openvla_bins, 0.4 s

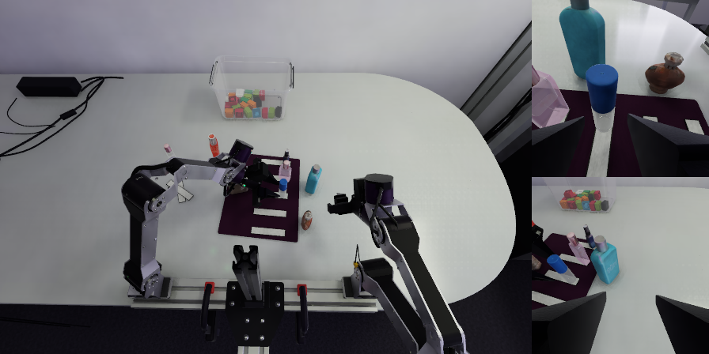R 230 50 796, -10 -24 96, 99 -14 7, 50. L 34 40 938, 78 31 55, 1 86 -50, 44. Camera 884, -1 -50 -86

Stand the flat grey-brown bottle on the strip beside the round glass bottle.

128 128 128 128 128 128 146 97 101 84 132 126 104 128
